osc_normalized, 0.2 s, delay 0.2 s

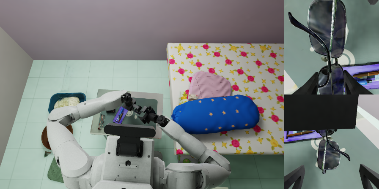R 422 -33 113, 43 69 -58, 85 -52 0, 80. L 463 56 95, -8 -17 -98, -87 49 -1, 36. Camera 34 -45 1362, 40 2 -92, 7 -100 1

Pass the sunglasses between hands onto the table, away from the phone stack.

[0.019, 0.025, -0.015, 0.006, 0.005, -0.010, -0.78, 0.000, 0.000, 0.000, 0.000, 0.000, 0.000, 0.34]
